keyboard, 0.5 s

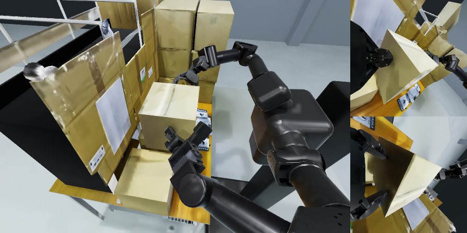R 29 573 710, -48 51 -71, -82 -56 15, 103. L -23 547 453, -27 39 88, 71 70 -10, 0. Camera 1041, 0 72 70, 100 -1 0

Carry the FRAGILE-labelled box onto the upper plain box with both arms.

R> a34 f3 w51 i6 e4 l1 L> a34 f2 w49 k2 q2
